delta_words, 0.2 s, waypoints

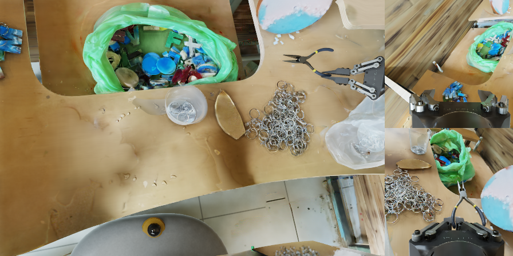R 489 661 330, -73 63 26, 5 -33 94, 7. L -222 464 137, 28 61 74, 66 44 -61, 81. Camera 720, 25 93 26, 97 -26 0

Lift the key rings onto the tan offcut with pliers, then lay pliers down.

R left 16 up 6 near 6 tipaway 6 ccw 2 close 7 L right 16 down 2 away 6 tipaway 2 cw 7 tipleft 8 close 10
